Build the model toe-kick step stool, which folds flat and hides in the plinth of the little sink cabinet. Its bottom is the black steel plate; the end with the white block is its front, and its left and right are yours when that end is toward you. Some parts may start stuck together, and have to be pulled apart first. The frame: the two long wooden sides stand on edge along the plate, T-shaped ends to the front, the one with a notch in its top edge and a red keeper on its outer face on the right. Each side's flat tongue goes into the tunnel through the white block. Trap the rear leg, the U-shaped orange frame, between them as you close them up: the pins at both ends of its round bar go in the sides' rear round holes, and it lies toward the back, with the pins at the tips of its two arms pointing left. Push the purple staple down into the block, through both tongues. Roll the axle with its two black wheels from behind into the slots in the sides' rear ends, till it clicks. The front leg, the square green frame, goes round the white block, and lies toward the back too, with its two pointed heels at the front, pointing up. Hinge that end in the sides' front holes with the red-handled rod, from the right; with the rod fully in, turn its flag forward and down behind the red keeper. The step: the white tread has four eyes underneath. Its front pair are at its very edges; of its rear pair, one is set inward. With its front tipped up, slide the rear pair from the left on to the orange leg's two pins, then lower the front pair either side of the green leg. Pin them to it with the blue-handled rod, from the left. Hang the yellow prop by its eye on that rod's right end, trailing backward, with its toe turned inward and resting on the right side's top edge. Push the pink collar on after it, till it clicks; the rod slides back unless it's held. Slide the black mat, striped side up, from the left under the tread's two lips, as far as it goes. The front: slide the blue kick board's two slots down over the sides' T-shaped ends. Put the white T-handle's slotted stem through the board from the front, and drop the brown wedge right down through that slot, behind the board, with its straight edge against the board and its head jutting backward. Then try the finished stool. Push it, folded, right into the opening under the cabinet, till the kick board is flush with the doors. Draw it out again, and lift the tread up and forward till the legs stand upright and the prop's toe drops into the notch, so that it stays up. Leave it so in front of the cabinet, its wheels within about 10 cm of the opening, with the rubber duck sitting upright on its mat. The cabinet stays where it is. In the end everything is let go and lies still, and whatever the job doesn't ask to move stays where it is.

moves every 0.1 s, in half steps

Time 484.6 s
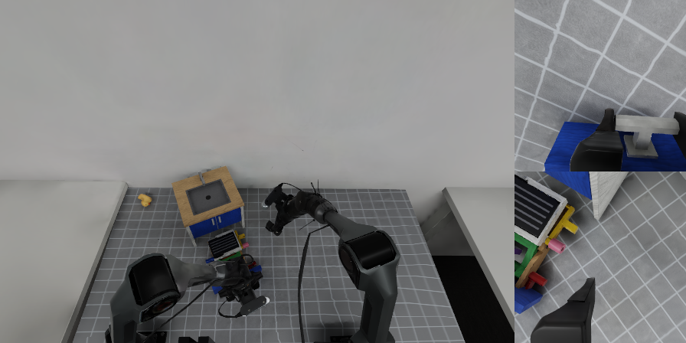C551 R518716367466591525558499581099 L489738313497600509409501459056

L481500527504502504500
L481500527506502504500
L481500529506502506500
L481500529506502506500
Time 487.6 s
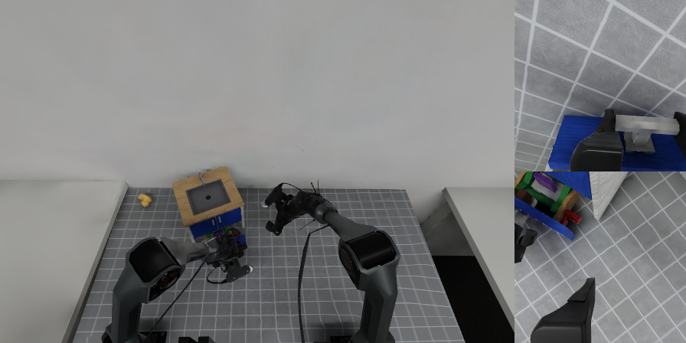C551 R518716367466591525558499581099 L473737341486595528409498459056

L494498532510500500500
L494498532508500500500
L497498524506500500500
L499498520506502500500
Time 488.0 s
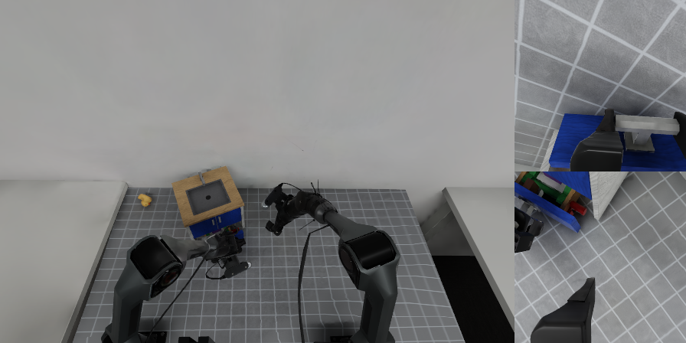C551 R518716367466591525558499581099 L472737346484593532409498459056

L499498518
L497498518506500500500
L497498520
L497498520506500500500
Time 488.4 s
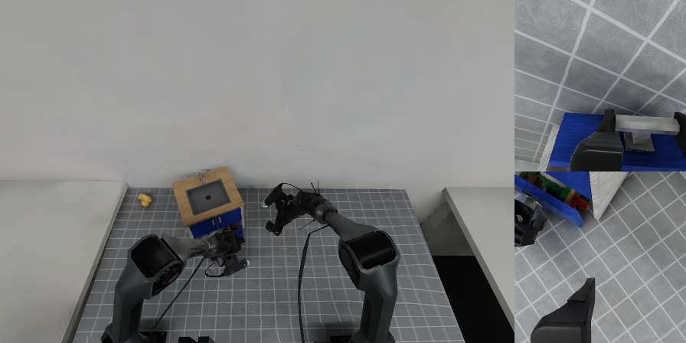C551 R518716367466591525558499581099 L471737348483592534409498459056

L499498518
L501498512
L502498508
L504500504
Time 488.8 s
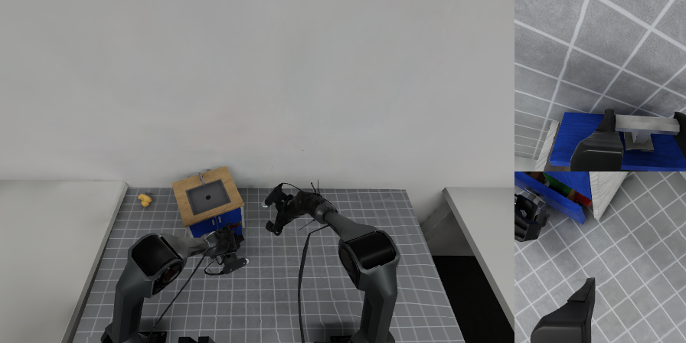C551 R518716367466591525558499581099 L470737350482592535409498459056

L506500502
L506500502
L506498502
L506498502
L504500502
L504500502
L504500506
L506500510
L505500516502500500500
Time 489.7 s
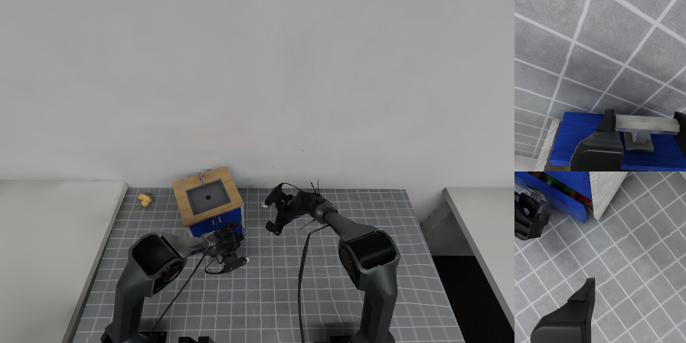C551 R518716367466591525558499581099 L470737351483592536409499459056

L501500520
L497500520504502502500
L495500518
L493500516
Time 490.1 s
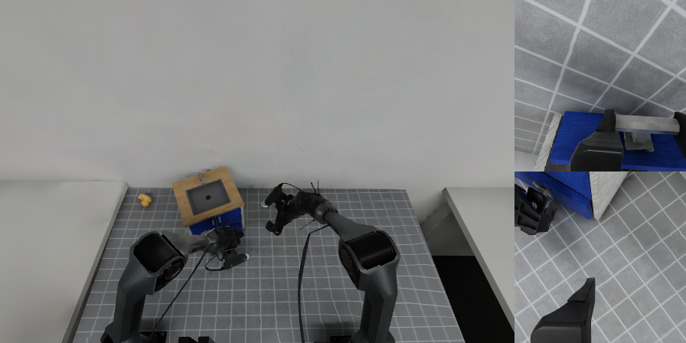C551 R518716367466591525558499581099 L470737354482591537409499458056

L493500516504502502500
L493500516
L491500516504502504500
L495500510
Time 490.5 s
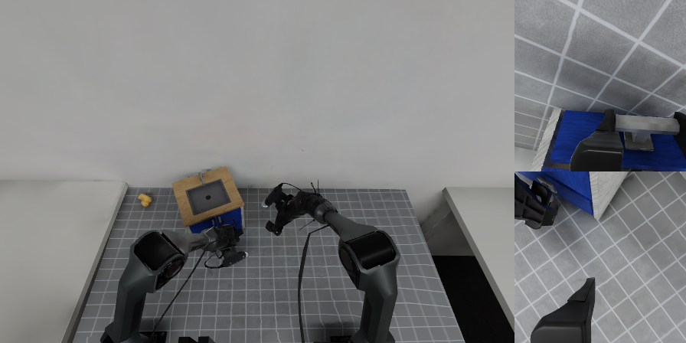C551 R518716367466591525558499581099 L469737357482590539409500459056

L496500506
hold
hold
hold
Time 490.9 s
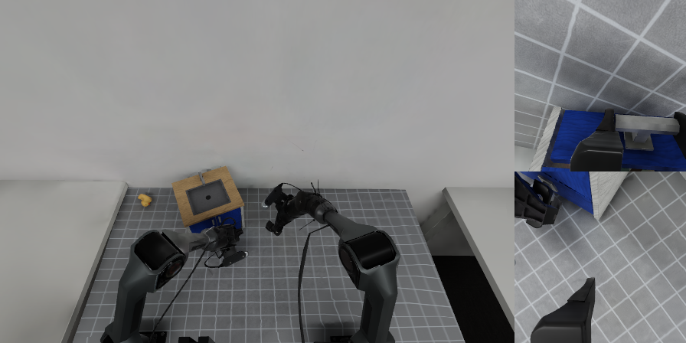C551 R518716367466591525558499581099 L469737357482590539409500459056

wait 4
L502500498
L502500496
L504500492
L503500490
L511500475498500498500
L516502461494500498500
L519502449492500496500
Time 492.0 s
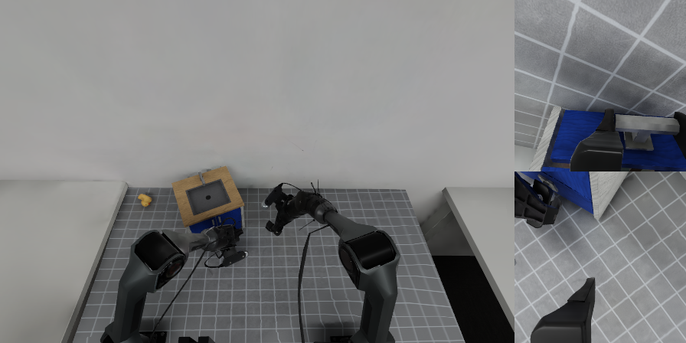C551 R518716367466591525558499581099 L469737357482590540409499459056

L525502435492500496500
L534502416490500495500
L539502404488500495500
L541504400488498495500
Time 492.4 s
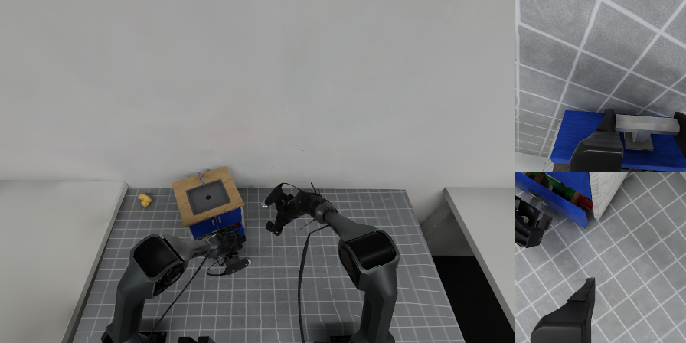C551 R518716367466591525558499581099 L473737349483591537408499461056

L539504398488498495500
L537504396488496495500
L537502396488496495500
L537504396488496495500
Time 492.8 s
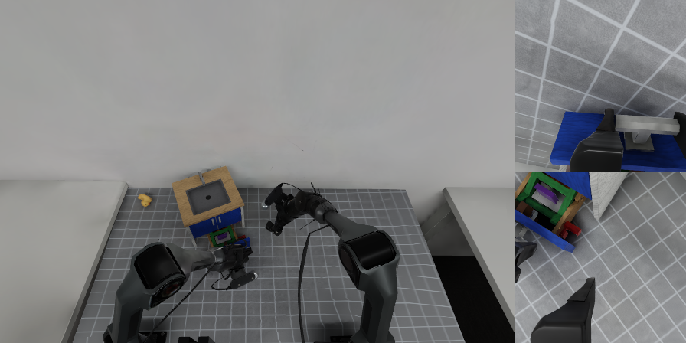C551 R518716367466591525558499581099 L478737337485593534408500461056

L535504396488496495500
L533502396488496495500
L533502396488496495500
L533502394486494495500
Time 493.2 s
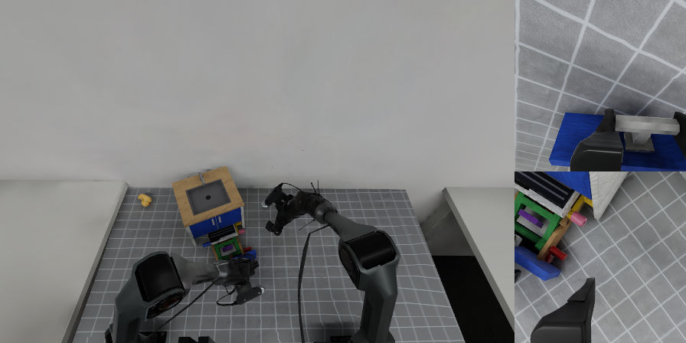C551 R518716367466591525558499581099 L484737325487594531408500462056

L531502394486494495500
L529502400488494495500
L525502409488496497500
L520502419490496497500
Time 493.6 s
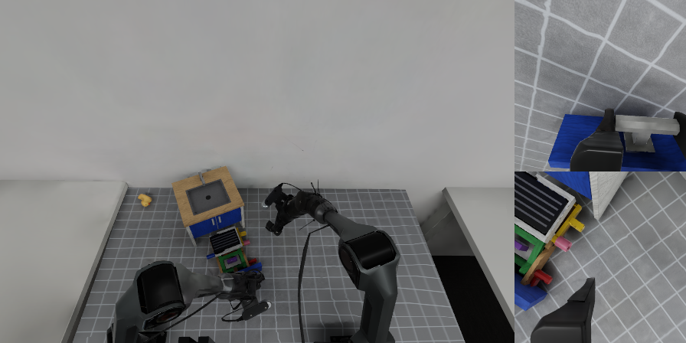C551 R518716367466591525558499581099 L489737315488595528408500462056

L511502437492494496500
L509500443492494496500
L509500445492494498500
L507500446492496498500
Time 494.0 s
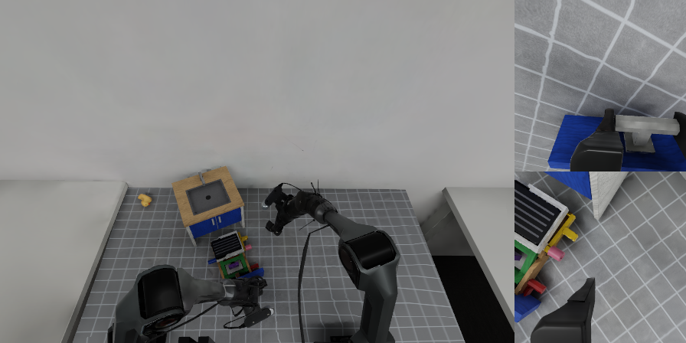C551 R518716367466591525558499581099 L490737311488596527408499462056

L509500447492496496500
L511500449492494496500
L509500449492494496500
L509500449492494496500
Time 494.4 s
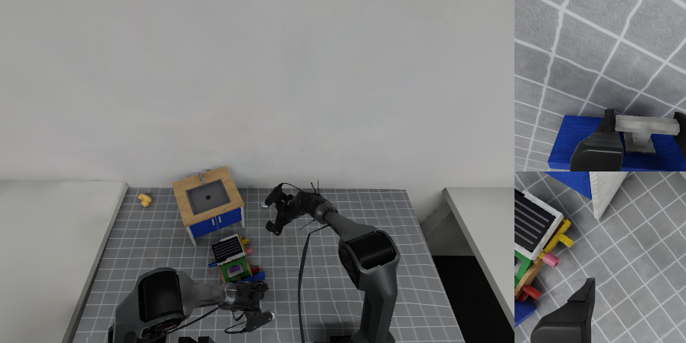C551 R518716367466591525558499581099 L491737308488596526408499462056

L510500453492496496500
L508500458492496496500
L506500462494496496500
L504500466494496498500
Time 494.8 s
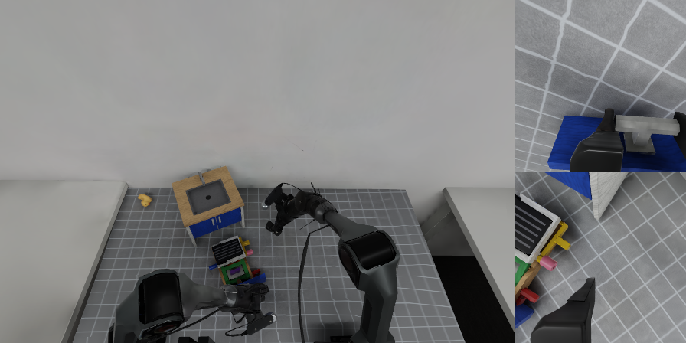C551 R518716367466591525558499581099 L492737306488596526408499461056

L504500466494496498500
L502500468494496498500
L504500468494496496500
L503500474494496498500
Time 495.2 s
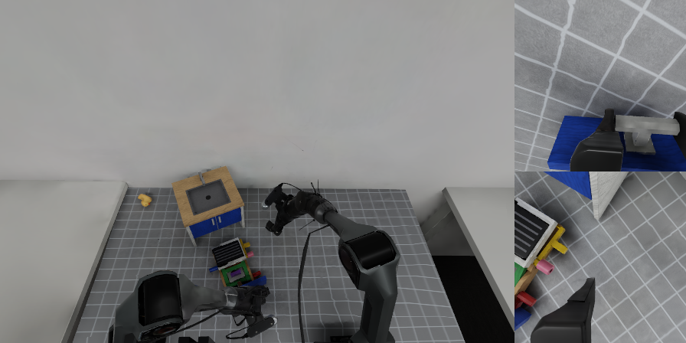C551 R518716367466591525558499581099 L492737304489596524408499461056

L499500482
L496500492
L496500498
hold
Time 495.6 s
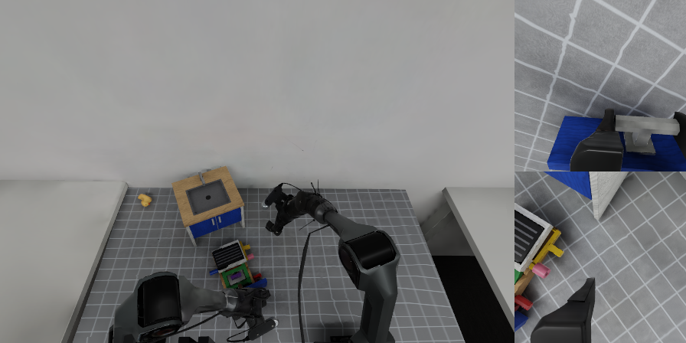C551 R518716367466591525558499581099 L493737302489597523408499460056

L496502500
hold
L498500500500500500519
L496500500500500500519
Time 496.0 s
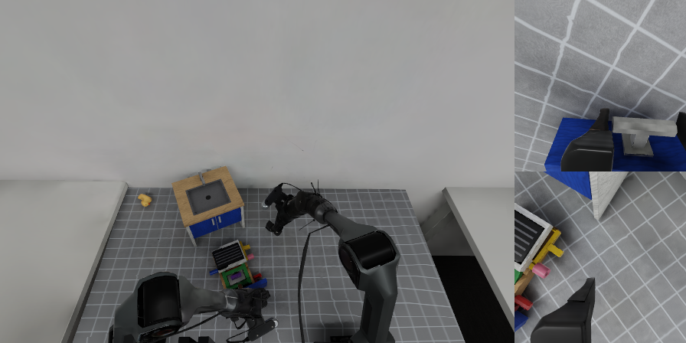C551 R518716367466591525558499581099 L492738301489597522409499459069

L498500504502500500510
L504496510
L504468510498502496500
L504442508492502494500
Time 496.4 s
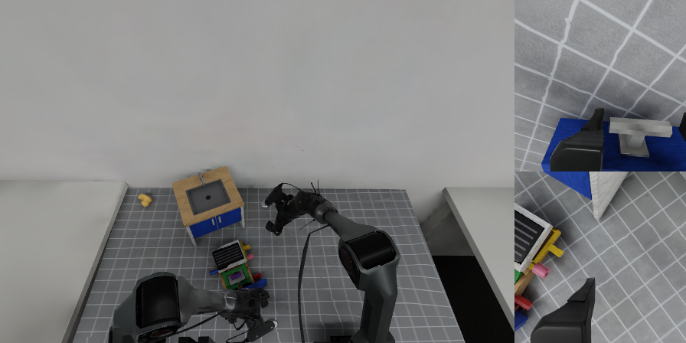C551 R518716367466591525558499581099 L492736301490597521409499459074

L501420512490500493500
L495412520490496491500
L486420539496486490500
L477430555499480488500
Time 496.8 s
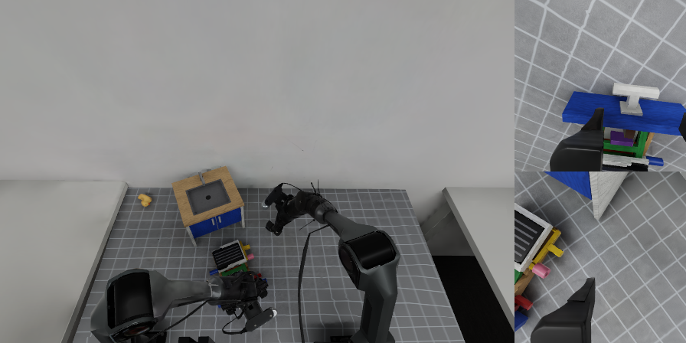C551 R518716367466591525558499581099 L492724304495599516411503455074

L473438565503474488500
R496500496500496498500 L465442566503472488500
R492502490500492496500 L461442564505472488500
R487502487500488494500 L457442562505472488500
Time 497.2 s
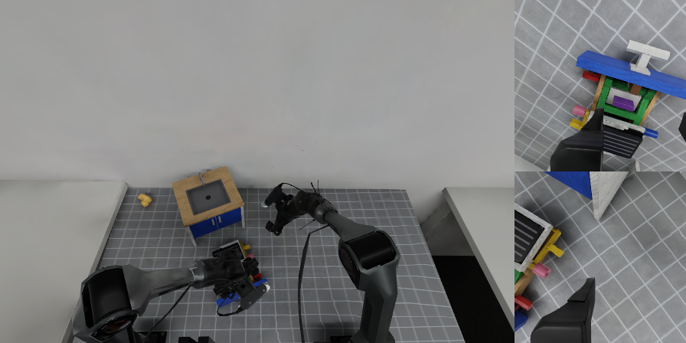C551 R517716367466591525558499582099 L486714315500598518420511441074

R481504479500480492500 L445452557503472488500
R477504471498474490500 L432462549499472488500
R474504467497470488500 L424470546498472490500
R481502477498478492500 L447480529498482494500
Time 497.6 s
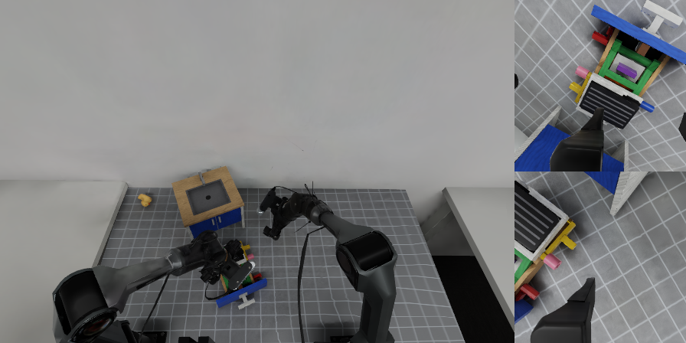C551 R514717363467592520548498588099 L476708323504598519432517429074

R483502477498476492500 L443488521498482492500
R481502475498474490500 L431492517498480492500
R478502469497470488500 L415492520498476490500
R483502477500478490500 L441492517500484492500
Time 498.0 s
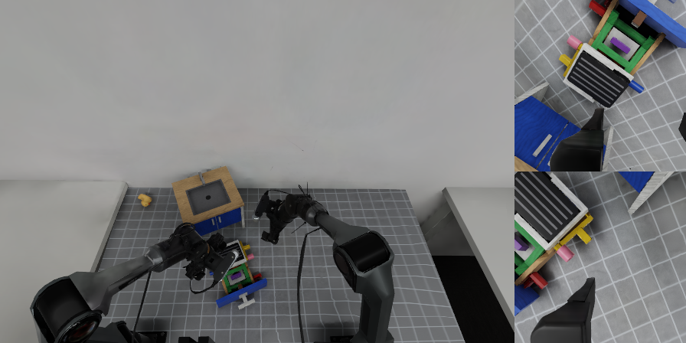C551 R511717359469594515536497593099 L465707325506598517442517420074

R485502477500478490500 L442498511500482490500
R485502475500474490500 L434502507499478488500
R483502471497470488500 L422506506499474486500
R478502467497468488500 L418510500501472484500
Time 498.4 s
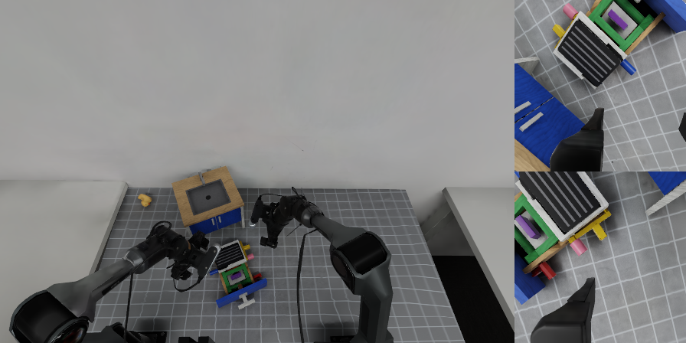C551 R509718355472595511524496597099 L453708326510598517455519413074

R476502465497466486500 L420512496501472484500
R478502469497470488500 L432510493503474486500
R474502467497466488500 L436510495505470484500
R468504466497460488500 L432512499507464484500
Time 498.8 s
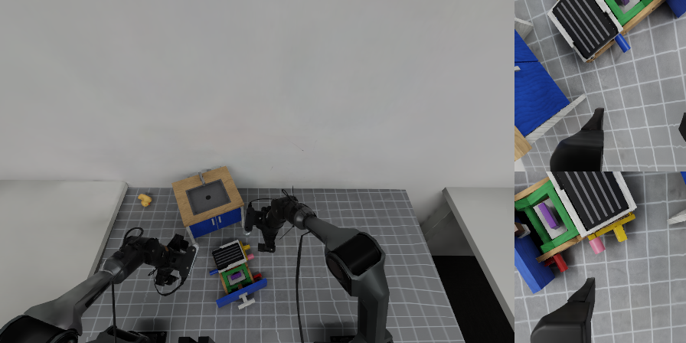C551 R504718350476597506506496600099 L441710323515597519473523407074

R456506462497454488500 L434512507509460482500
R446508463498452490500 L439508515509460484500
R434512467498456494500 L449502525511462485500
R424516470496460498500 L455498530511464485500
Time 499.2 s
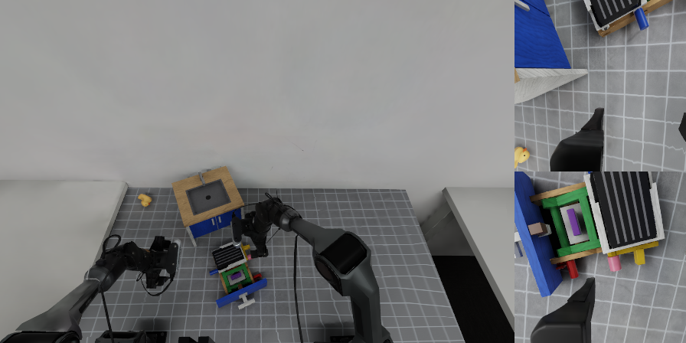C551 R495720345479598499482497598099 L432712325519594527497528404074

R435514477496468500500 L465496530509470490500
R433514475496470504500 L468494536507472490500
R427514474494470506500 L466494542505472490500
R420514470494470508500 L466496546505472490500
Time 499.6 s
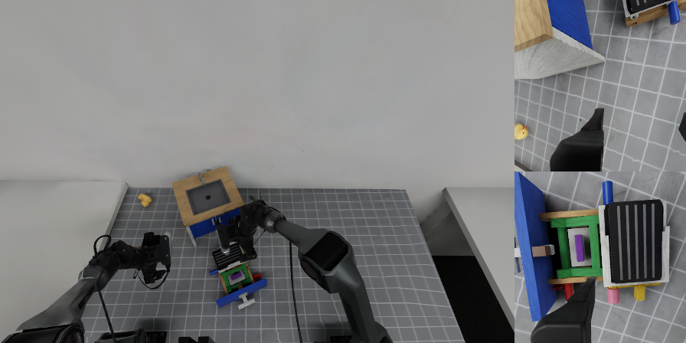C551 R483723342477597494465497594099 L427712330520592534515531406074

R447508477494480504500 L465492564507468488500
R473502483496490502500 L462488578507466486500
R492498490 L468488572507470488500
R498498494 L468490576507472488500
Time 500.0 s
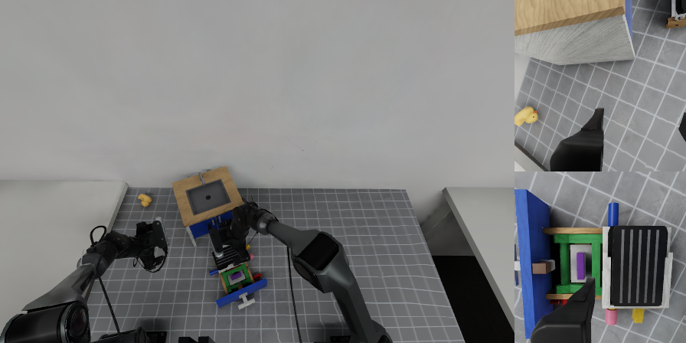C551 R479724340476597492460498592099 L423710340520589540533533411074

R498498496 L466494580505470488500
R498498496 L466496582505470486500
R498498496 L462498584505468486500
R498498496 L458500584505468486500
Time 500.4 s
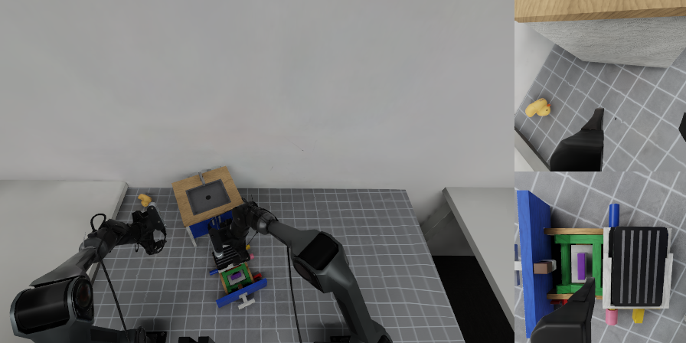C551 R479724340476597491460498592099 L418710353520587546548532418074

L458500580505468486500
L454504578505468486500
L452508580505468484500
L452510575505468486500
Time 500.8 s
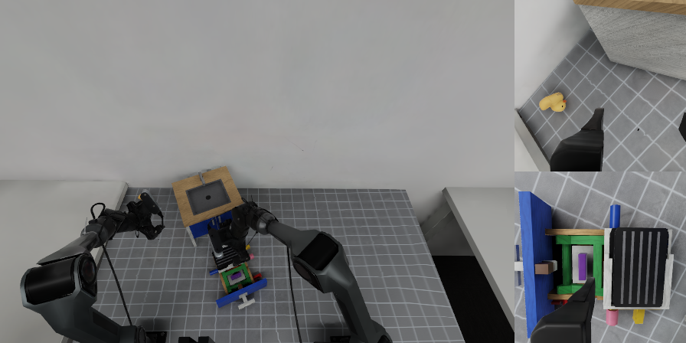C551 R478724339476597491460499591099 L412712365519584551564529428074

L450512575505468486500
L446516575505466486500
L447516569505468486500
L443518567505468486500
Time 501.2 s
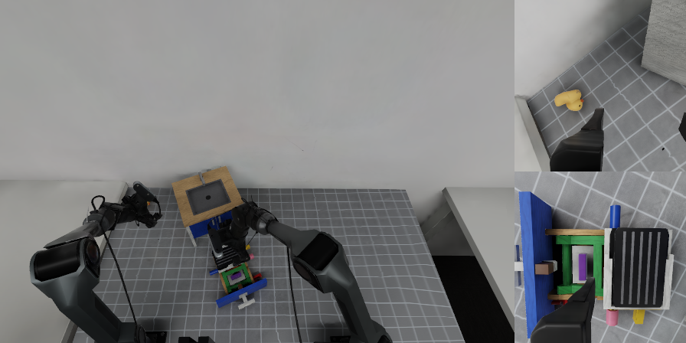C551 R478724339476597491459499591099 L406715376516582555577525441074

L439522567505466486500
L441522563503468486500
L439526561505468486500
L439528557505468486500
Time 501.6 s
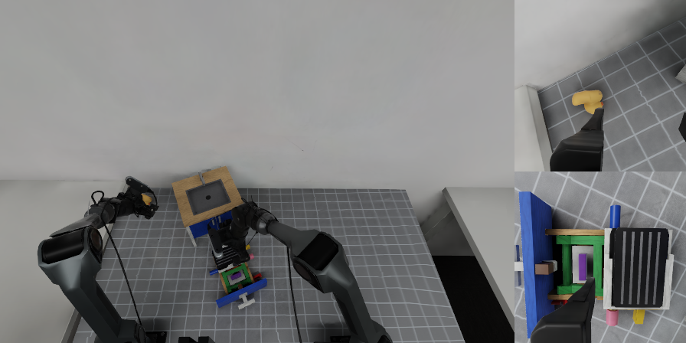C551 R478724339476597491459499591099 L398720386513580559587519455074

L440528551505470488500
L456518536504480492500
L461516530504482494500
L465516526504484494500
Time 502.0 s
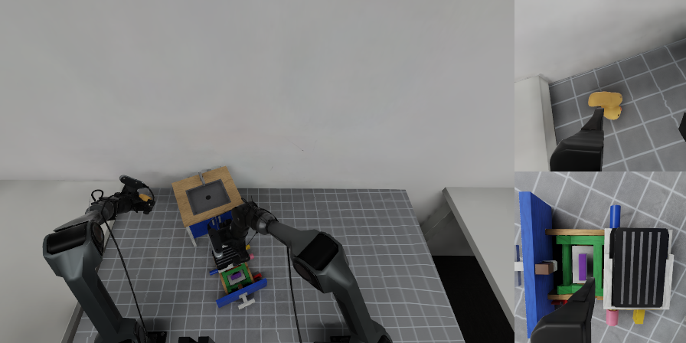C551 R478724339476597491459499591099 L392724391509578561593515466074

L465516524504484494500
L465514522502486496500
L469510520502488496500
L473508517502490498500
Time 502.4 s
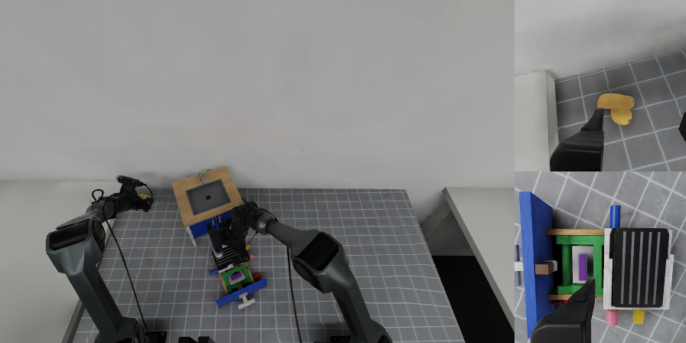C551 R478724339476597491459499591099 L389726394508578562595512473074

L475508513502492498500
L475508513502492498500
L475508513502490498500
L479506513502492498500
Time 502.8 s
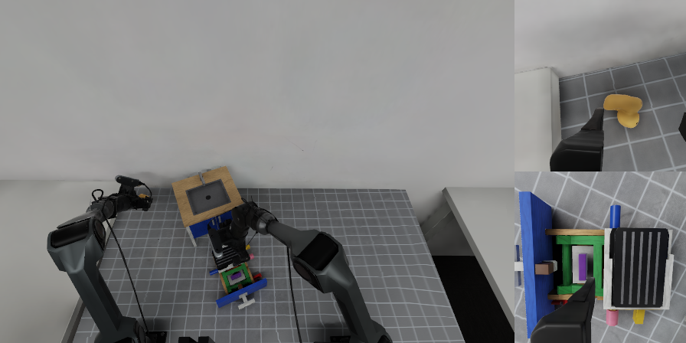C551 R478724339476597491459499591099 L387728396506578563596512476074

L482502509502494498500
L484500507
L486498505
L486498505
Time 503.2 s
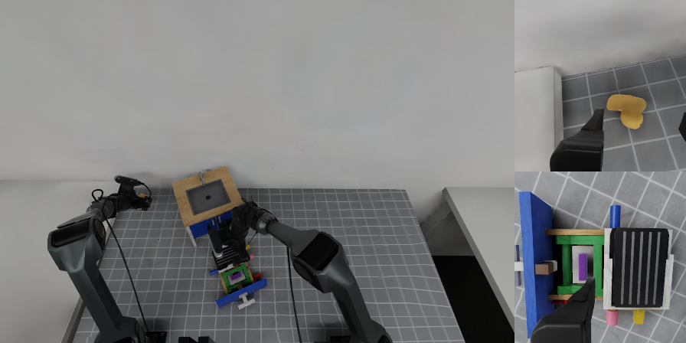C551 R478724339476597491459499591099 L386728396506578563597511477074

L488500505
L490500504
L494500502
hold
